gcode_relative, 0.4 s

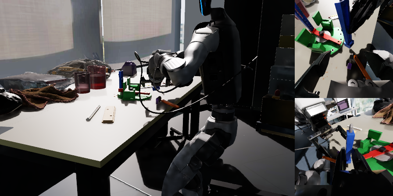R 251 18 96, 11 95 -28, 95 -18 -26, 12. L 224 64 72, 38 -71 -59, -88 -48 1, 81. Camera -254 1065 312, 44 -86 -26, -89 -46 0

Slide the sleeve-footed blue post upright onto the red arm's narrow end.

T1 G91 G1 X17.8 Y2.9 Z-26.2 A1.6 B2.7 C0.1 S0.0
T2 G91 G1 X0.0 Y0.0 Z0.0 A0.0 B0.0 C0.0 S81.5
